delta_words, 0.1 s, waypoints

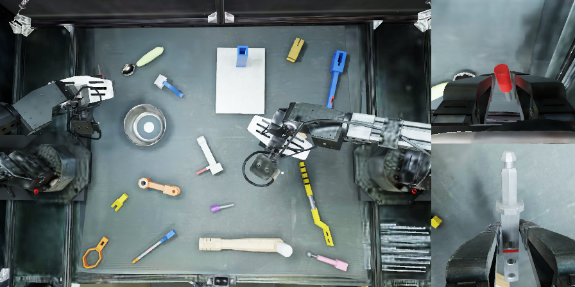R 128 786 49, -6 97 -24, -86 7 50, 16. L -344 807 236, 2 93 36, -100 3 -1, 16. Camera 855, -2 100 8, 100 2 0

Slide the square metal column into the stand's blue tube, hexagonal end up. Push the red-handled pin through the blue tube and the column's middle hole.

R left 1 up 39 away 18 tipnear 13 cw 11 tipleft 11 close 16 L right 36 down 1 away 32 tipaway 9 cw 18 tipright 1 close 16
